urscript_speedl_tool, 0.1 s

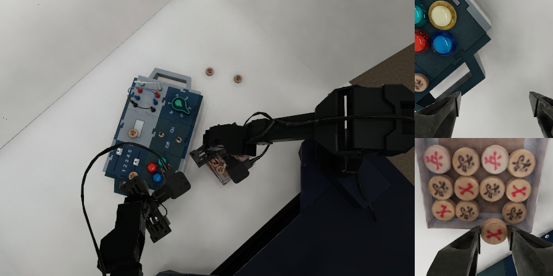R 28 833 112, 1 100 1, -82 1 -57, 24. L -142 748 -52, 1 100 -1, 55 -1 -83, 68. Camera 904, 0 99 17, 100 0 0

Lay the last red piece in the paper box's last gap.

speedl(in_tool([0.014, -0.002, 0.008, 0.00, 0.00, 0.00]), a=5) # right
rq_move(189) # right
speedl(in_tool([0.000, 0.000, 0.000, 0.00, 0.00, 0.00]), a=5) # left
rq_move(2) # left
